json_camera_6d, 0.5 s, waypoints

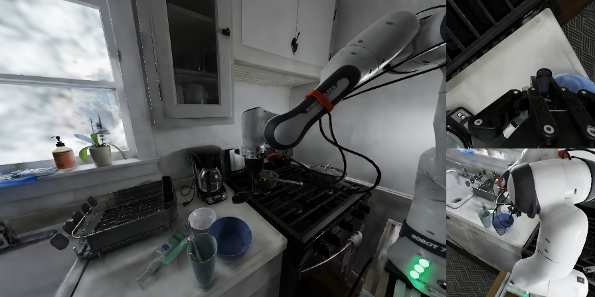R 137 193 530, 10 96 24, -14 26 -96, 20. Camera 495, -3 -97 -22
{"arm": {"position": [0.137, 0.193, 0.530], "rotation": [0.985, -0.066, -0.160, -0.138, 0.258, -0.956], "gripper": 0.020}}

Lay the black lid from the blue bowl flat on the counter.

{"arm": {"position": [0.174, 0.268, 0.577], "rotation": [0.940, 0.109, -0.322, -0.339, 0.230, -0.912], "gripper": 0.000}}
